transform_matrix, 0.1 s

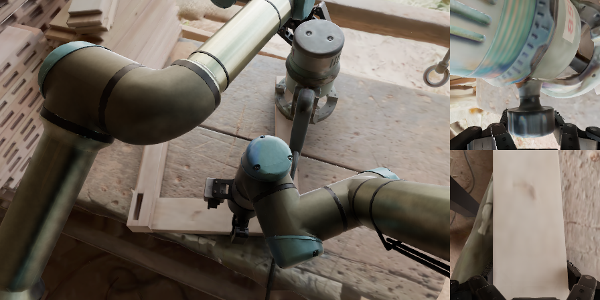R 341 70 7, 3 22 -98, 100 5 4, 80. L 771 -97 144, -27 -63 -72, 18 71 -68, 53. Camera 71 -1 768, 50 14 -85, 14 -99 -8
right matrix: -0.054 0.998 0.030 0.341 0.975 0.047 0.219 0.070 0.217 0.041 -0.975 0.007; gripper: 0.080
left matrix: -0.945 0.183 -0.272 0.771 0.319 0.706 -0.633 -0.097 0.076 -0.685 -0.725 0.144; gripper: 0.053

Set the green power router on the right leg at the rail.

right matrix: -0.052 0.998 0.043 0.353 0.973 0.041 0.225 0.069 0.223 0.053 -0.973 0.015; gripper: 0.039
left matrix: -0.945 0.185 -0.270 0.771 0.319 0.705 -0.633 -0.097 0.074 -0.685 -0.725 0.145; gripper: 0.012
